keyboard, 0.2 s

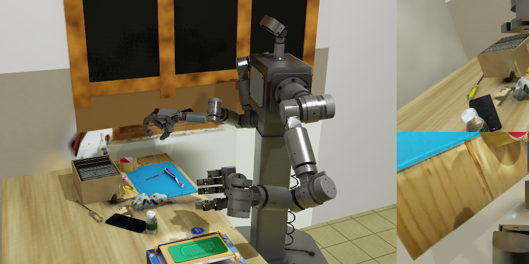R -202 747 1996, -28 94 -19, 80 12 -59, 45, tips -59 -64 138, -70 -117 137, -46 -134 135, -6 -90 64. L 4 714 1349, -94 32 -12, -13 0 99, 128, tips -62 47 147, -94 190 126, -73 217 120, -11 105 32. Camera 889, 0 34 94, 100 0 0

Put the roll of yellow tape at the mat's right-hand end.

R> a5 r1 s6 i1 q2 l1 x6 thumb 0 -2 -1 index 1 2 -1 middle 1 2 -1
